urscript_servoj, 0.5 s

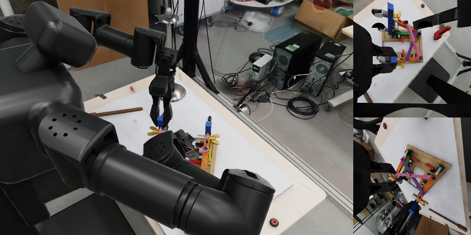R joints -96 -65 139 -146 59 34 46, 375 -98 184, 61 32 -72, 10 87 48, 27. L joints -72 44 -84 -110 -1 19 -84, 355 69 166, -18 -18 -97, -67 74 -1, 20. Camera -52 -630 977, 40 59 -70, 83 -56 0
servoj([-1.6719, -1.1300, 2.4269, -2.5505, 1.0311, 0.5851, 0.8111]) # right
rq_move(192) # right
servoj([-1.2601, 0.7606, -1.4580, -1.9236, -0.0225, 0.3288, -1.4607]) # left
rq_move(207) # left

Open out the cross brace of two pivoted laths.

rq_move(189) # right
servoj([-1.2615, 0.7521, -1.4724, -1.9446, -0.0238, 0.3198, -1.4778]) # left
rq_move(255) # left
